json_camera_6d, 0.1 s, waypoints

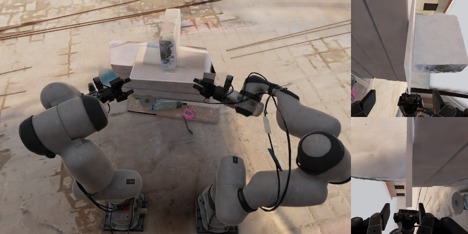R 105 -176 1071, -88 -42 24, 2 48 88, 50. L -230 -169 1078, 87 -42 27, 0 -53 -85, 89. Camera 1172, 0 -48 -88
{"right": {"position": [0.105, -0.176, 1.071], "rotation": [0.481, -0.774, 0.411, 0.018, 0.477, 0.879], "gripper": 0.050}, "left": {"position": [-0.230, -0.169, 1.078], "rotation": [-0.501, -0.733, 0.460, 0.004, -0.534, -0.846], "gripper": 0.089}}

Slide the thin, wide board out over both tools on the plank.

{"right": {"position": [0.106, -0.187, 1.081], "rotation": [0.502, -0.758, 0.417, 0.000, 0.482, 0.876], "gripper": 0.050}, "left": {"position": [-0.212, -0.212, 1.093], "rotation": [-0.501, -0.759, 0.417, 0.000, -0.481, -0.877], "gripper": 0.089}}
